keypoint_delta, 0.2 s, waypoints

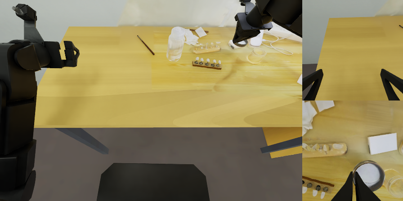R 323 316 453, -3 96 27, 99 0 14, 4. L -281 290 346, 1 58 82, 100 0 -2, 99. Base. Camera 386, 1 86 51, 100 -1 0

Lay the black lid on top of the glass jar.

R501500499504500500495500499 L500500500500500500500500500 B500500500
